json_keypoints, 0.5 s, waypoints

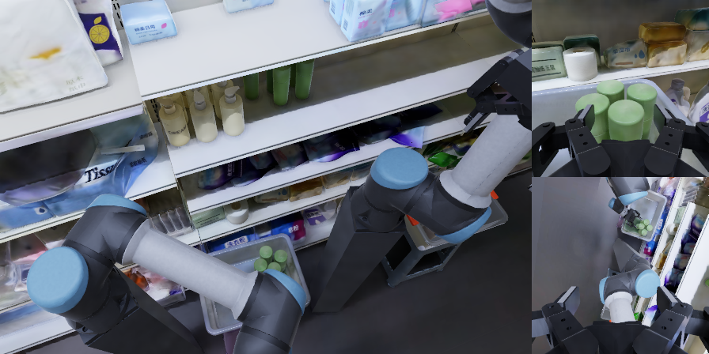R -196 -268 602, 10 -2 -99, 96 27 9, 85. L 31 -98 -465, 91 -27 -31, -28 -96 -1, 66. Camera -327 66 939, 49 -17 -85, -34 -94 0
{"right": {"points": [-207.8, -265.0, 721.2, -246.0, -281.8, 597.0, -145.3, -253.7, 606.6]}, "left": {"points": [-78.2, -65.9, -428.3, 19.3, -139.2, -465.2, 43.6, -56.5, -464.7]}}

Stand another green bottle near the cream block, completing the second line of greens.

{"right": {"points": [-207.7, -265.0, 721.3, -246.0, -281.7, 597.2, -145.3, -253.7, 606.7]}, "left": {"points": [-85.7, -124.0, -434.9, 30.5, -161.0, -471.9, 25.9, -74.9, -472.1]}}
